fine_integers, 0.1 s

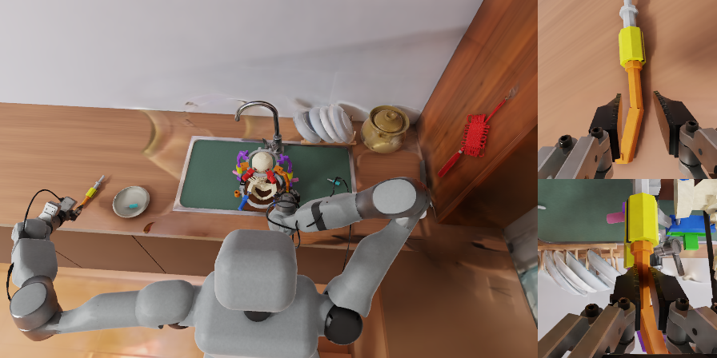R 489 -69 179, 81 -2 -59, 3 100 0, 12. L 423 804 51, 71 12 -69, -26 -87 -41, 25. Camera -163 -35 1227, 55 3 -84, 6 -100 0
48892,-6860,17945,279,21971,-144,1243,42343,80409,5067,-25793,5887,-10419,2517

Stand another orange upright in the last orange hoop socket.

48901,-6866,17951,296,21972,-138,0,42682,80452,4701,-25791,5785,-10398,2020
